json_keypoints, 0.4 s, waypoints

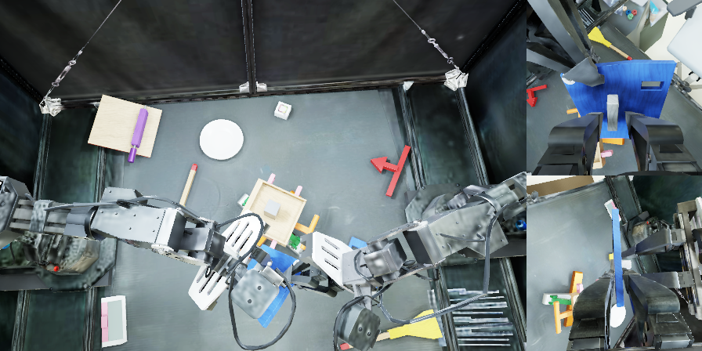R -127 -42 366, -14 74 -65, 37 65 66, 8. L -111 3 339, -22 -51 -83, -75 63 -19, 24. Camera -160 -4 981, 32 -1 -95, -7 -100 -1
{"right": {"points": [-110.3, -131.1, 444.2, -132.2, -51.0, 356.5, -121.9, -32.9, 374.9]}, "left": {"points": [-84.2, 64.4, 438.8, -127.5, 17.4, 334.9, -94.4, -10.6, 343.1]}}

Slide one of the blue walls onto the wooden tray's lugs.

{"right": {"points": [-111.5, -129.6, 442.1, -130.5, -47.3, 356.3, -123.9, -34.1, 369.8]}, "left": {"points": [-57.1, 82.9, 482.0, -108.8, 47.3, 373.9, -55.0, 3.9, 385.1]}}
